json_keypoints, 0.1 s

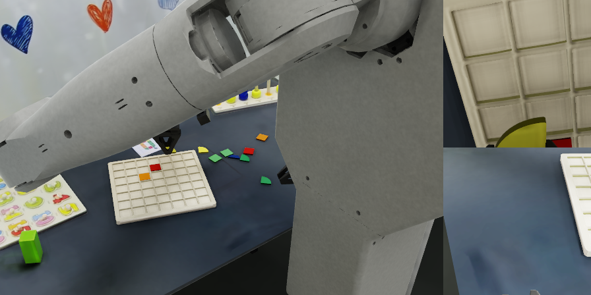R 190 -5 118, 38 86 -33, 91 -41 -1, 10. L 505 72 54, 2 -1 -100, -83 56 -2, 23. Camera -370 612 779, 63 -51 -58, -63 -78 0
{"right": {"points": [144.2, -108.1, 158.4, 176.2, 1.4, 118.4, 203.8, -10.9, 118.1]}, "left": {"points": [502.7, 73.5, 173.5, 487.0, 83.9, 53.0, 522.9, 59.8, 54.1]}}

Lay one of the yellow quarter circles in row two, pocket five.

{"right": {"points": [144.3, -108.4, 158.3, 176.2, 1.2, 118.3, 203.9, -11.2, 118.0]}, "left": {"points": [496.4, 92.6, 168.1, 479.8, 100.8, 47.9, 514.5, 82.2, 48.4]}}
